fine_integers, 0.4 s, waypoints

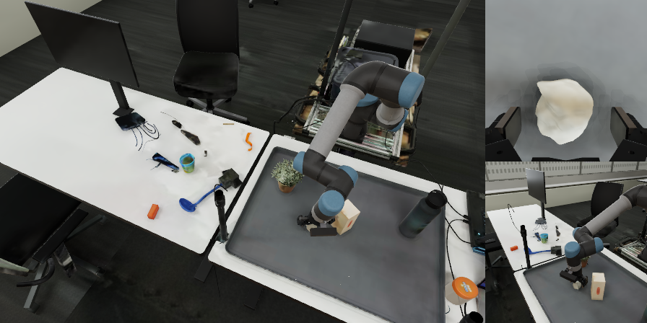R 654 -43 36, -22 -12 -97, 44 -90 1, 71. Camera 1311 -62 1138, -59 -26 -77, -41 91 0
65376,-4328,3649,29752,6846,-3749,7055

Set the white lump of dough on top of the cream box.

65183,-4338,2861,29760,6897,-3825,7054
